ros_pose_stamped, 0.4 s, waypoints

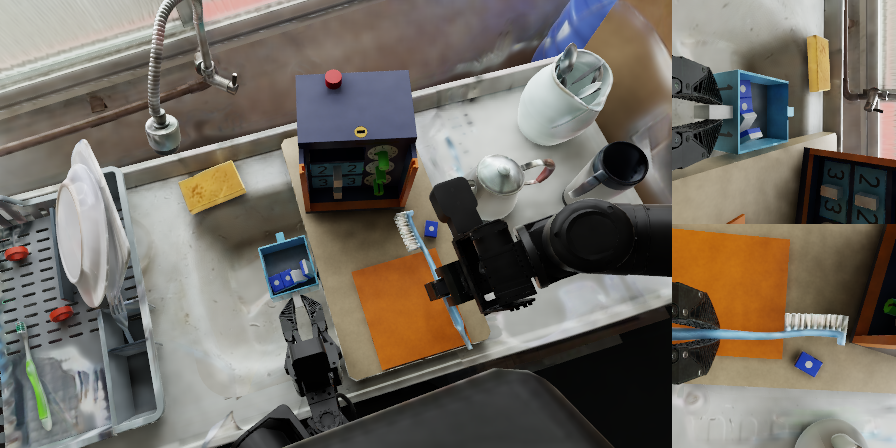R 275 -207 89, 15 2 -99, 6 -100 -1, 8. L 335 26 11, 88 0 -48, 0 -100 1, 14. Camera 151 12 874, 33 -10 -94, -29 -96 0
right_pose: {position: {x: 0.2755, y: -0.2071, z: 0.0894}, orientation: {x: -0.997, y: -0.028, z: -0.075, w: 0.009}}
right_gripper: {position: 0.0082}
left_pose: {position: {x: 0.3350, y: 0.0263, z: 0.0114}, orientation: {x: 0.859, y: 0.001, z: 0.511, w: 0.004}}
left_gripper: {position: 0.0141}

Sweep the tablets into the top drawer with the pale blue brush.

right_pose: {position: {x: 0.2785, y: -0.2883, z: 0.0810}, orientation: {x: -0.997, y: -0.023, z: -0.078, w: 0.002}}
right_gripper: {position: 0.0000}
left_pose: {position: {x: 0.3137, y: 0.0263, z: 0.0122}, orientation: {x: 0.859, y: 0.002, z: 0.512, w: 0.004}}
left_gripper: {position: 0.0000}
